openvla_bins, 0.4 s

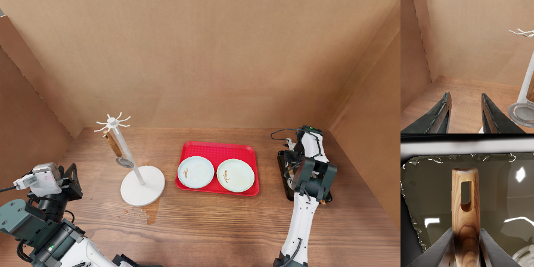R 465 167 923, 1 70 72, 99 9 -9, 24. L -394 106 524, -22 -68 70, 98 -16 14, 33. Camera 808, -1 -69 -72

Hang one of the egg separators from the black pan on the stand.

128 118 117 129 128 128 55 128 128 128 128 128 128 89
